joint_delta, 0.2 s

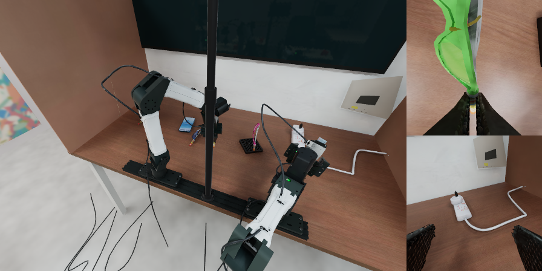R joints -20 2 1 -5 -2 7, 232 -331 178, 94 -33 -11, -34 -93 -12, 91. L joints -34 89 55 -43 -1 -48, 260 82 89, 21 -12 -97, 23 -96 17, 10. Camera -390 -125 675, 72 29 -63, 38 -93 0

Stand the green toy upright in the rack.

R500500500500500500501 L486471490582449601490
